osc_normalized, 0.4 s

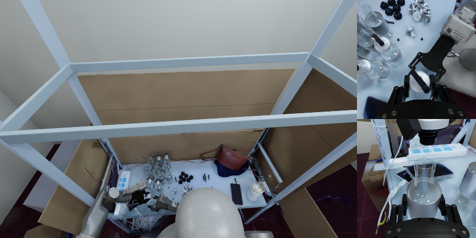R 298 270 72, 27 93 -26, 96 -28 0, 52. L 300 284 194, 23 -61 -76, -93 -36 0, 33. Camera -47 78 1229, 71 -1 -71, -4 -100 -2

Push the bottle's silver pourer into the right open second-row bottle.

[-0.004, 0.002, 0.005, 0.004, -0.001, 0.016, -1.00, 0.086, -0.046, 0.120, 0.001, -0.001, -0.001, 1.00]
